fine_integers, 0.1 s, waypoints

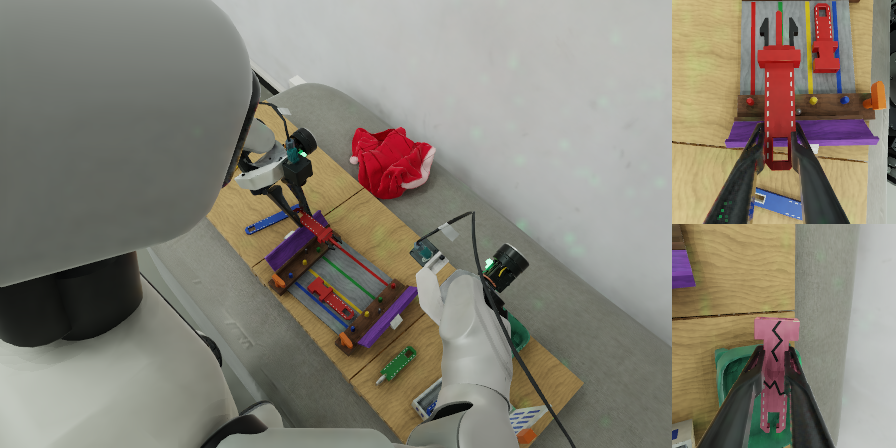R 375 -140 103, 47 30 -83, 88 -13 46, 14. L 295 109 122, 1 -66 -75, -100 -1 0, 17. Camera 22 -224 755, 40 38 -84, 69 -73 0
37488,-13961,10335,21018,19947,8715,1388,29511,10892,12226,18130,-17894,6871,1745

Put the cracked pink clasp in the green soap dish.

37510,-16874,9652,20749,19500,8275,0,29516,10890,12221,18111,-17989,6931,0
